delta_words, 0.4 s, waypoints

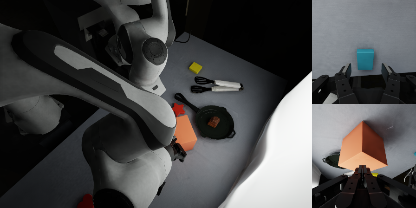R 49 556 219, 35 71 61, -87 0 49, 1. L -92 635 454, -27 93 25, -70 -1 -72, 57. Camera 701, 0 84 53, 100 0 0

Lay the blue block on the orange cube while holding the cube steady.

R right 1 down 17 away 2 tipaway 0 close 1 L left 11 down 37 away 12 cw 1
